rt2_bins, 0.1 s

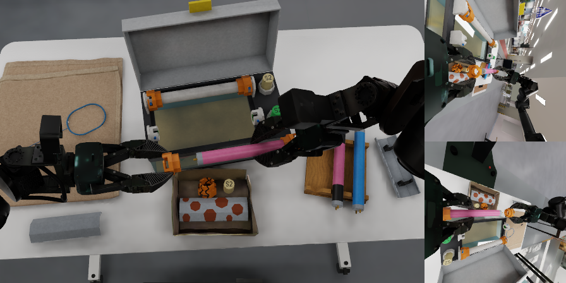R 422 -82 185, 6 60 -79, 98 13 17, 24. L 397 89 180, 10 -97 -21, -97 -14 19, 41. Camera 152 5 824, 41 0 -91, -2 -100 -1

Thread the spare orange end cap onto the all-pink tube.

0 128 128 128 128 128 128 209 129 122 128 130 127 128 162
